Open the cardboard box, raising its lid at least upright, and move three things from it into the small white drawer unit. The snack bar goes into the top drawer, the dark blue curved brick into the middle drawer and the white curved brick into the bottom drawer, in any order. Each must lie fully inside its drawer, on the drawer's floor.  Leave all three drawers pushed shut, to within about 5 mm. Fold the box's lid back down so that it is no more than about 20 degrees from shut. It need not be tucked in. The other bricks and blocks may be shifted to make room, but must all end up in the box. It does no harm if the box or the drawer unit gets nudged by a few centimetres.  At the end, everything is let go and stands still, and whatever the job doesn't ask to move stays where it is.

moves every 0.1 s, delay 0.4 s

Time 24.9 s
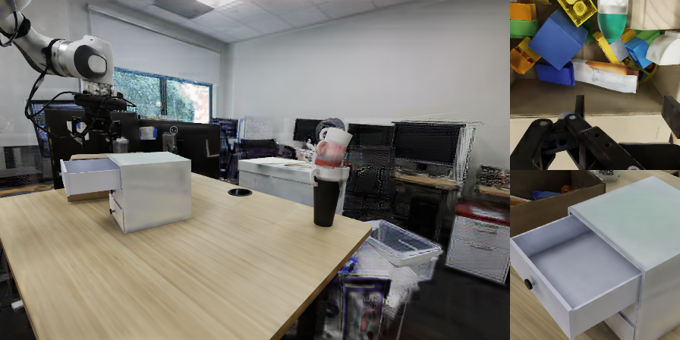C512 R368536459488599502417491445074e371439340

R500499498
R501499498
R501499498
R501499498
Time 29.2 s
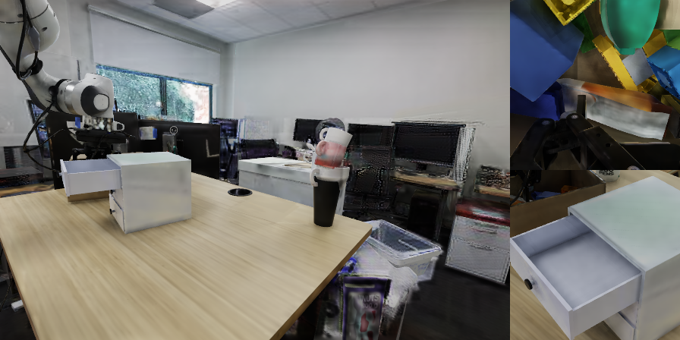C512 R364562460489599501417491446068e376446351

R500484495496500503460
R499480493496500504462
R497471489496500504466
R494464486496499505471
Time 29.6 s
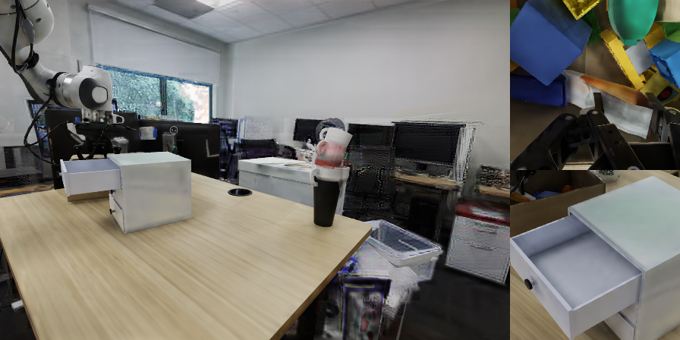C512 R366555462491600504416495445039e375444348

R492450482496498505476
R491439480496498505483
R492427482497498504484
R494419482498498503485
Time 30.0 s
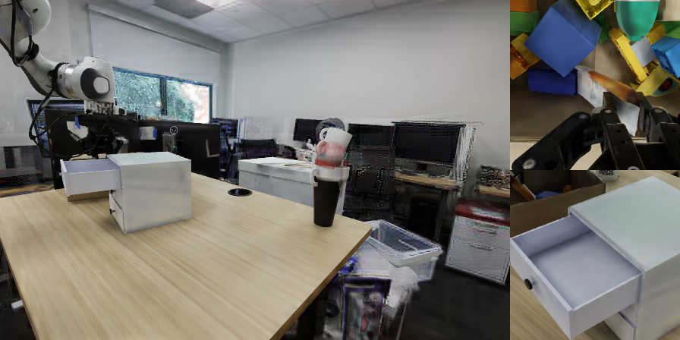C512 R369547462492600504415496447017e373442346

R494419484499497503485
R493422485499497504490
R493446488499497504490
R494468492499497504490
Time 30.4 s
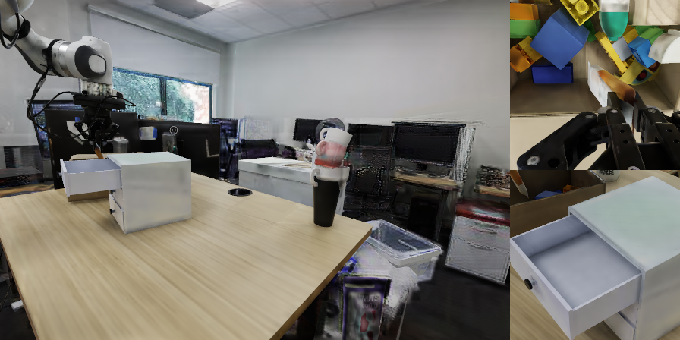C512 R368530459491600502415494448015e370439340

R494487494498497505490
R494496496498497505490
R494497496498497505490
R494497497498497505490
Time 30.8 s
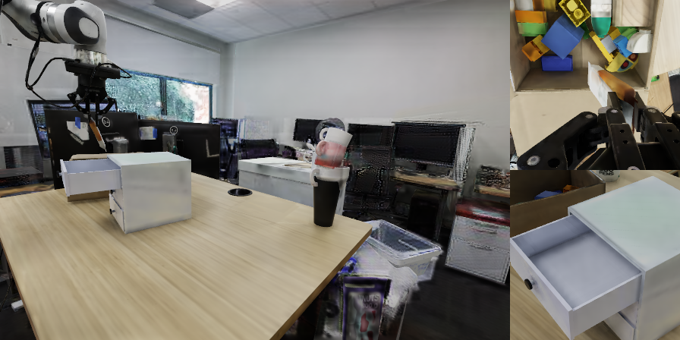C512 R367512456493600503415495448015e366436334

R495496498499497504490
R497496500499498503490
R498497501
R499499502
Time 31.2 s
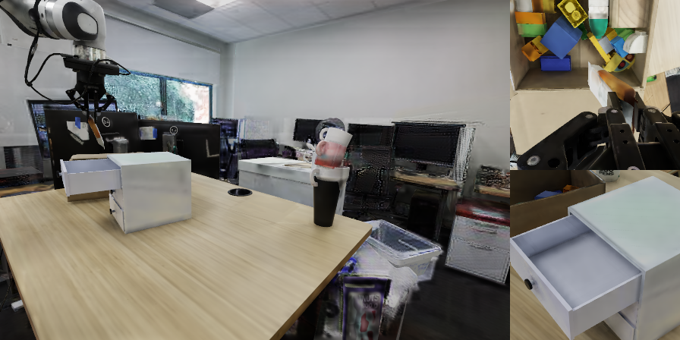C512 R367512455491600502415494448015e366436334

R499500502
hold
hold
hold
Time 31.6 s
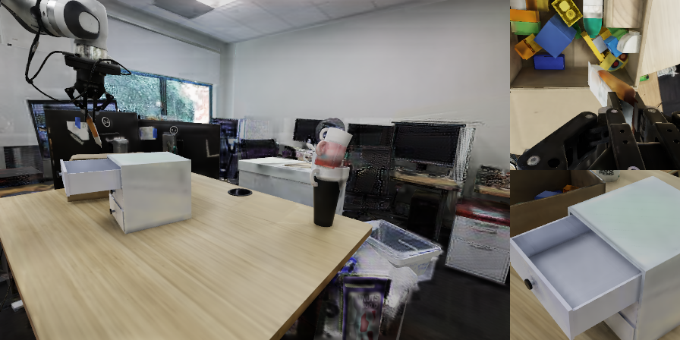C512 R366511454488599500416490446015e366436334

hold
hold
R507499489500508496490
R513498478499515493490
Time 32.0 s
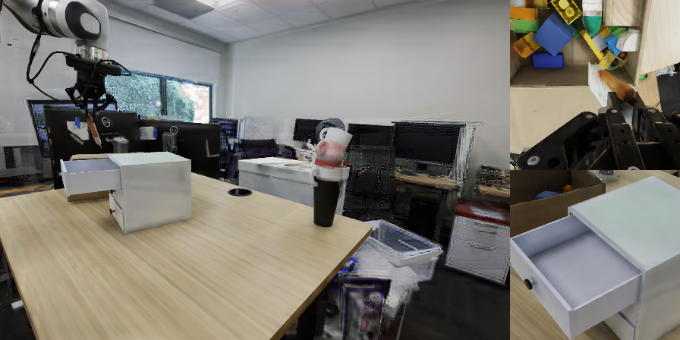C512 R366511455488599500417490446015e366436334

R519497468498522490490
R524497459497526487490
R527496454497527485490
R529497452497528484490
R530497451497528484490
R530498451497528484490
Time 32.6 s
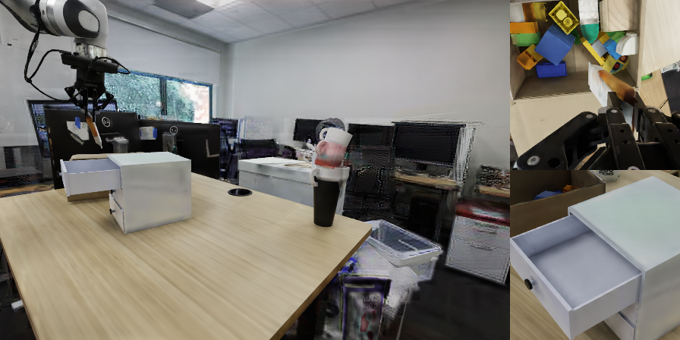C512 R368510451491600499409491459015e364435331

R530498452498528484490
R530498452498528484490
R530498453498528484490
R530497453498528484490
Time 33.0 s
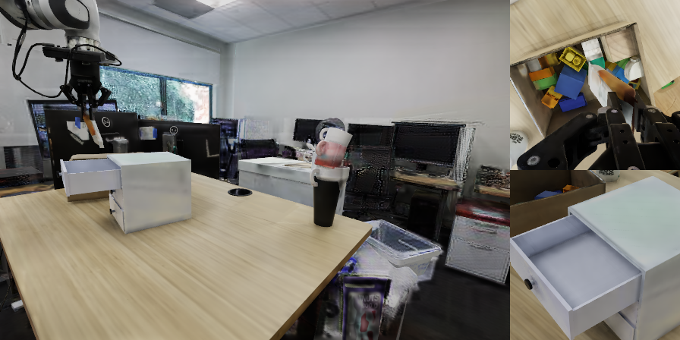C512 R374508440501600496401501484015e359433324

R530497453498528484490
R530496453498528484490
R529496454498528485490
R529496454498528485490
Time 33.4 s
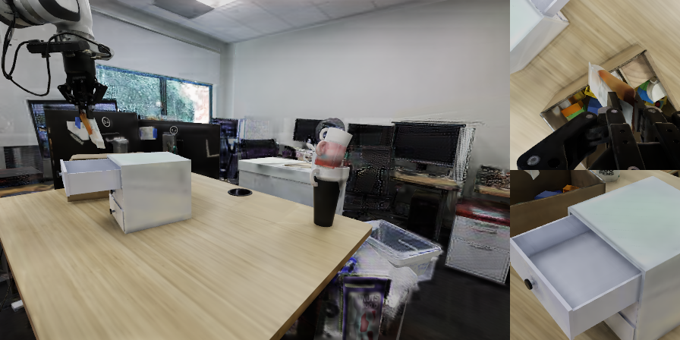C512 R379508431510599491401510506015e354432318

R529496454498528484490
R529497455498527484490
R529499454497527484490
R529500453497527484490
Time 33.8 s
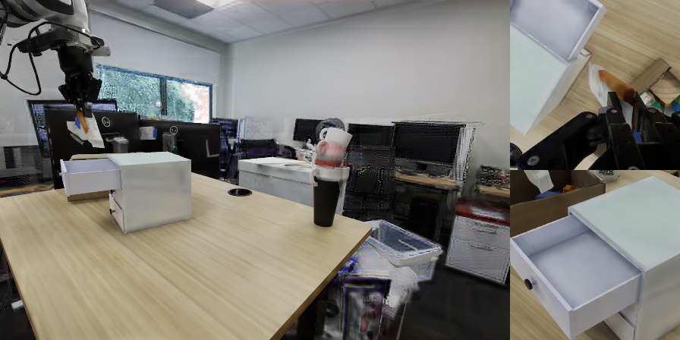C512 R386506418518597483409523534015e349432313

R530508454498525485490
R530516454498522486490
R527519458499518488490
R524526463499512490490
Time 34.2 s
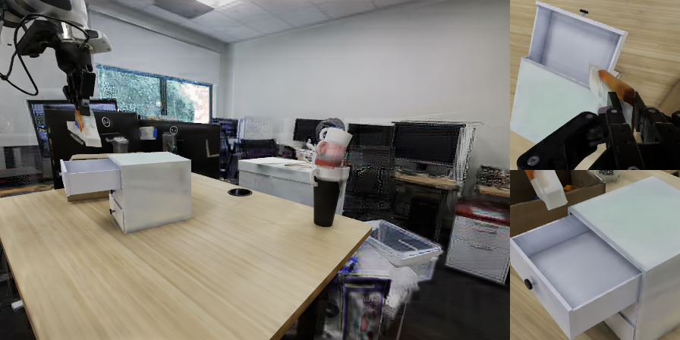C512 R393505407523594473424534555015e346432310

R522529471501507492490
R520529477502504493490
R519527481502502494490
R518522483502501494490
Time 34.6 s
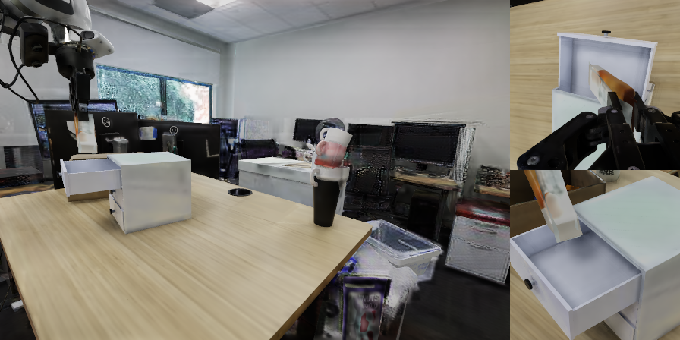C512 R399510397524591465438542567015e344432309

R515514487503501494490
R514511489503501494490
R513509490503500495490
R512510491503500495490
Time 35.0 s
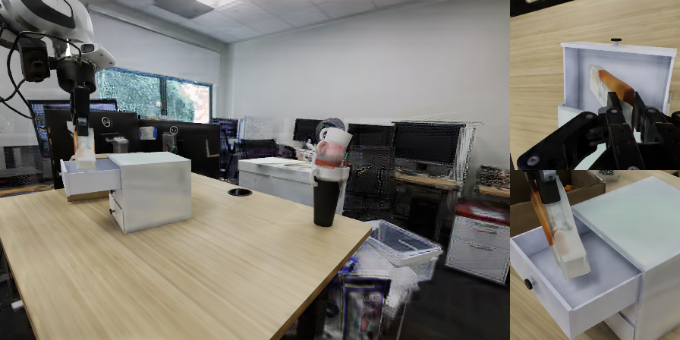C512 R402519392524590463441543568015e343432308

R512510491503500495490
R512510491502500495490
R512510491502500495490
R512509492502500495490
